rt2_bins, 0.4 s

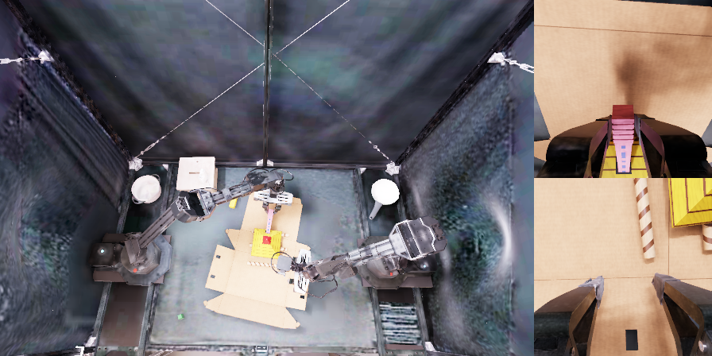R -51 -104 48, 8 43 -90, 98 -19 0, 44. L 195 -26 48, -22 3 -97, -14 -99 0, 21. Camera -224 7 1250, 43 -1 -90, 1 -100 2

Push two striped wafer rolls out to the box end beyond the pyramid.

0 128 128 128 128 128 128 89 128 128 128 128 127 128 255
